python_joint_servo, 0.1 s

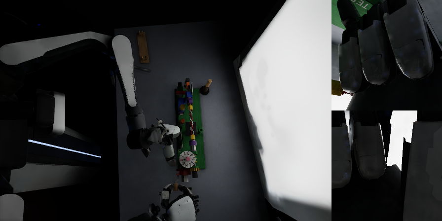R joints -61 -49 47 36 52 -48, 388 -197 94, 7 85 -52, -100 9 1, 15, tips 34 92 68, 35 50 73, 22 72 5, 35 72 -11, 51 70 -24. L joints 21 -105 68 -131 -87 77, 404 -75 53, 63 -71 -31, 43 66 -62, 85, tips 29 -129 75, 34 -16 79, 19 -71 12, 34 -70 -2, 41 -78 -26. Camera 358 -130 866, 3 29 -96, 99 -11 0
right.servo_j([-1.070, -0.853, 0.822, 0.626, 0.902, -0.832])
right.gripper.move(0.015)
right.move_thumb(0.034, 0.092, 0.068)
right.move_index(0.035, 0.050, 0.073)
right.move_middle(0.022, 0.072, 0.005)
right.move_ring(0.035, 0.072, -0.011)
right.move_little(0.051, 0.070, -0.024)
left.servo_j([0.368, -1.840, 1.194, -2.285, -1.514, 1.339])
left.gripper.move(0.085)
left.move_thumb(0.029, -0.129, 0.075)
left.move_index(0.034, -0.016, 0.079)
left.move_middle(0.019, -0.071, 0.012)
left.move_ring(0.034, -0.070, -0.002)
left.move_little(0.041, -0.078, -0.026)

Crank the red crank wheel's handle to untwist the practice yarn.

right.servo_j([-1.050, -0.832, 0.813, 0.626, 0.895, -0.825])
right.gripper.move(0.000)
left.servo_j([0.380, -1.839, 1.201, -2.282, -1.496, 1.338])
left.gripper.move(0.090)
left.move_thumb(0.029, -0.128, 0.076)
left.move_index(0.034, -0.017, 0.079)
